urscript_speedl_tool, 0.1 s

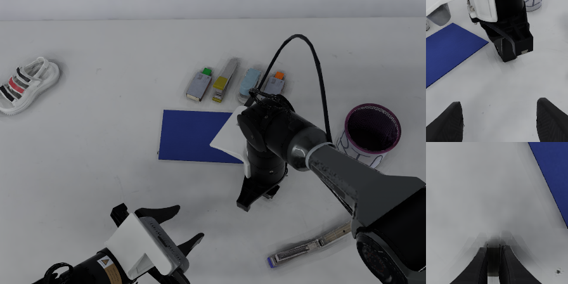R 92 852 328, 8 100 -5, 56 0 83, 7. L -44 766 235, 69 43 58, 64 1 -77, 48. Camera 868, 0 90 44, 100 0 0

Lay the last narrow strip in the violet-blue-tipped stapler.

speedl(in_tool([0.000, 0.000, 0.000, 0.00, 0.00, 0.00]), a=5) # right
rq_move(255) # right
speedl(in_tool([0.000, 0.000, 0.000, 0.00, 0.00, 0.00]), a=5) # left
rq_move(116) # left
